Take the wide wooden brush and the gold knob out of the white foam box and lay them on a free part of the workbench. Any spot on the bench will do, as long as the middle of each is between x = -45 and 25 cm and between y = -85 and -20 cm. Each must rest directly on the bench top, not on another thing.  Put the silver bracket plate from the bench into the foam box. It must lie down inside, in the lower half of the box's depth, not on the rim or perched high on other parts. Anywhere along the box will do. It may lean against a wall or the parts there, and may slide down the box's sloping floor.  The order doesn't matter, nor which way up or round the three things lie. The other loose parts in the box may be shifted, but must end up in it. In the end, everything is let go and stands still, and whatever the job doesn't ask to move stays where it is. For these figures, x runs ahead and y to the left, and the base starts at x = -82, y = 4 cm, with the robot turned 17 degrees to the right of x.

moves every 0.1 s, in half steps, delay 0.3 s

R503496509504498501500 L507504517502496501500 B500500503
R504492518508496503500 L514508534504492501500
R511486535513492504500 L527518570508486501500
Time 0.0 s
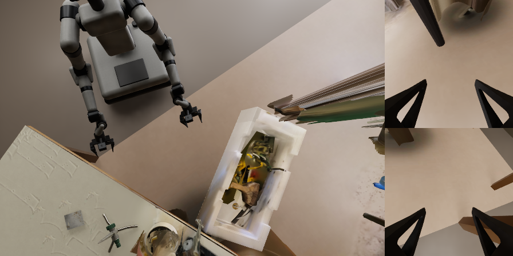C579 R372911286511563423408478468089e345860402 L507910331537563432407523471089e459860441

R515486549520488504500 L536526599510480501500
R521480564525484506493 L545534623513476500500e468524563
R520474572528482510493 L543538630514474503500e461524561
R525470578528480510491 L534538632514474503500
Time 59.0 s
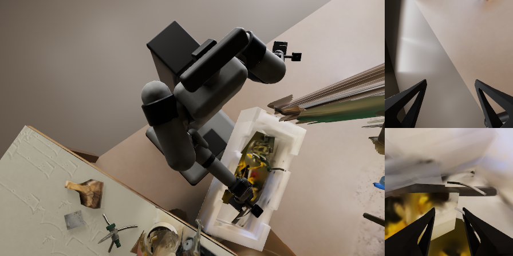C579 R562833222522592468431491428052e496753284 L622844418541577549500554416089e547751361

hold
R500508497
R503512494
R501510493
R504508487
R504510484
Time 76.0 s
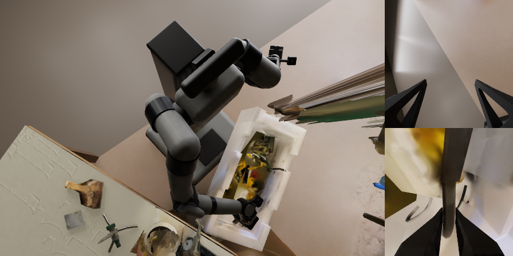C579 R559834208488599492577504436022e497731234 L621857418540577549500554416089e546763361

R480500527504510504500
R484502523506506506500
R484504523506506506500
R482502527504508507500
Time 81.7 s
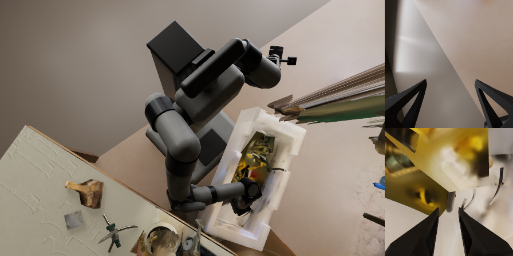C579 R549825225475597497541508409037e494733235 L621857418541577549499554416089e546763361

R518480475514476485506
R519480468514476485500
R522488471514476485500
R523494475515474484500
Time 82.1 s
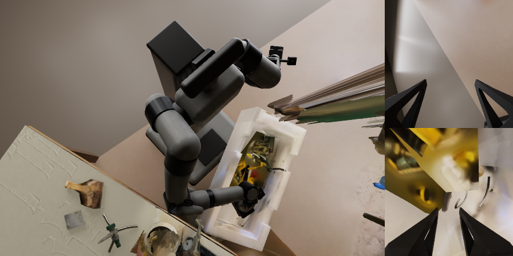C579 R553822223482598501553510416041e491730233 L621857418541577549499554416089e546763361

R525502479515474484500
R519512477514476485500
R521516481512478487500
R520518491511480488500
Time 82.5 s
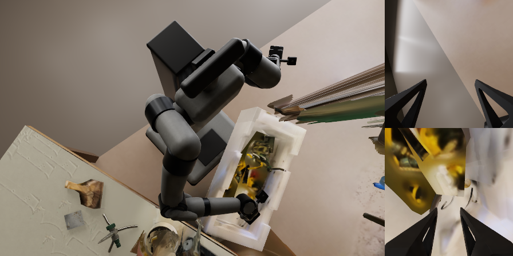C579 R560820219494599509570511429043e488727231 L621857418541577549499554416089e546763361

R518516498510484490500
R511508500505492494500
R508506494504494496500
R511506494505490494500
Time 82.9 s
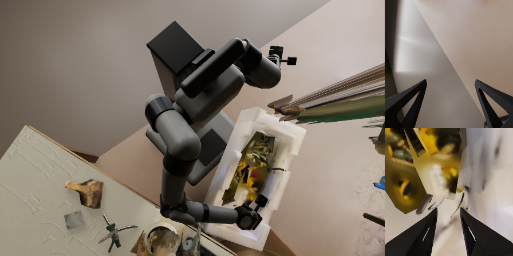C579 R563823215500598517581510442043e488727230 L621857418541577549499554416089e546763361

R511508494504490496500
R511508494503490494500
R508504497501494496500
R506504497503496497500
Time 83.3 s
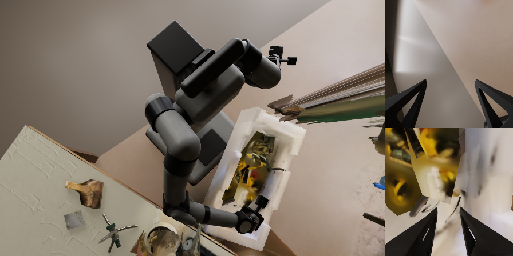C579 R566824214503598522585509447043e491729231 L621857418541577549499554416089e546763361

R507506496504494496500
R504504496
hold
hold
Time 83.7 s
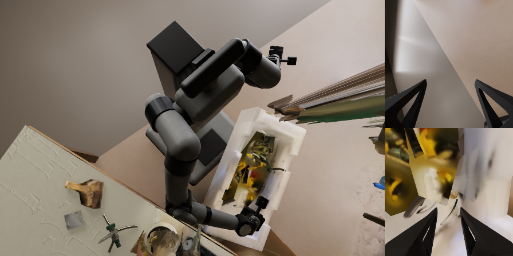C579 R568825214505597525587507452043e493729232 L621857418541577549499554416089e546763361

hold
hold
hold
hold
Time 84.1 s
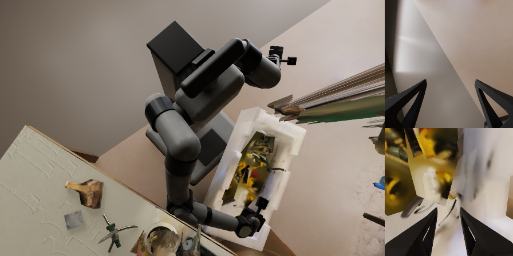C579 R568826214506597525588507453043e493730232 L621857418541577549499554416089e546763361

R501506501494500497494
R502512504490500496494
R502524510486500492500
R500530511483498489500
R497532509480498489500
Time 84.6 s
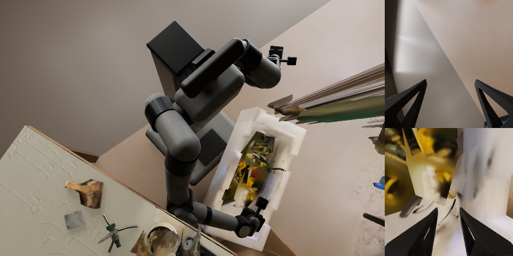C579 R568827213507597523588505453040e493730232 L621857418541577549499554416089e546763361

R497530509481500491500
R499524504487502493500
R497518503493500496500
R500516500496500496500
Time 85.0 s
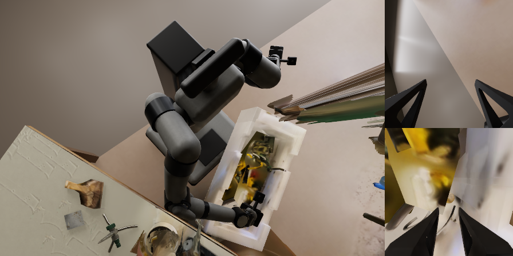C579 R569833215514598511589493454037e491733234 L621857418541577549499554416089e546763361

R501516501
R499516504
R503512500498502496500
R504510498
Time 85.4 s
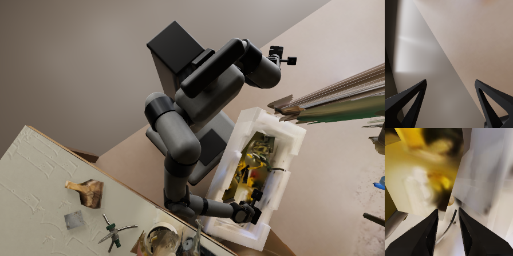C579 R569836215517598506588488455037e490735235 L621857418541577549499554416089e546763361

R503512500
R501508501
hold
R503496500
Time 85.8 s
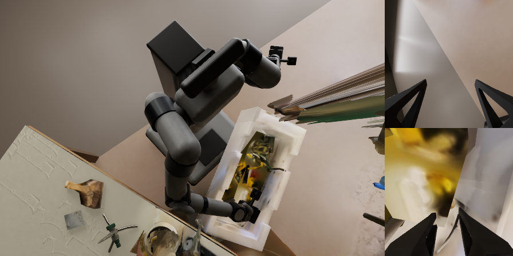C579 R569839216518598506588487454037e491737237 L621857418541577549499554416089e546763361

R503496497
R501496499
hold
hold
R501504499
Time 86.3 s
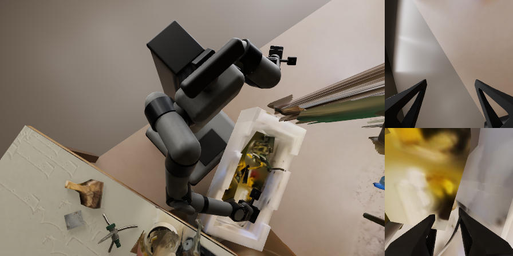C579 R569840216518598506588486454037e492737237 L621857418541577549499554416089e546763361

R504508498500500497500
R503512500
R500514503
R499508504
R500506503
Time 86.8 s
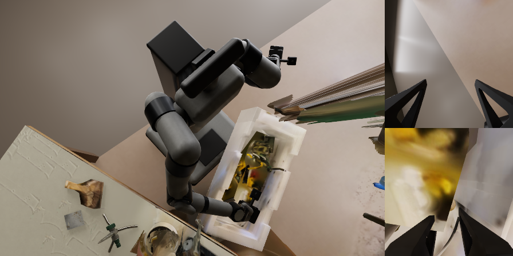C579 R569841215520598505588485454037e493737237 L621857418541577549499554416089e546763361

R499508501
R493506504500500503500
R490504507502498504500
R487502507503498508500
